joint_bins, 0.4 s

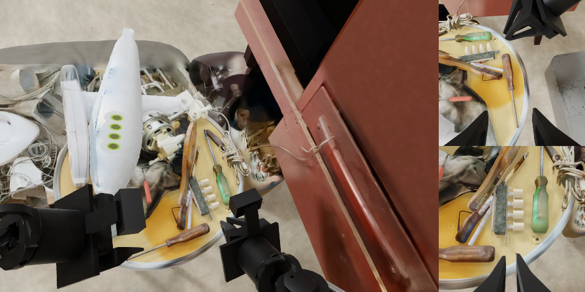R joints 26 -21 22 124 -31 -39 -36, 390 -135 59, 73 3 -68, 4 -100 0, 10. L joints 30 52 -59 -116 15 28 49, 404 28 153, -5 -70 -71, -99 13 -6, 42. Camera 286 34 600, 41 -34 -85, -37 -91 19

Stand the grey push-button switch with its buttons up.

126 123 131 128 122 131 123 26 123 124 133 126 138 146 119 120
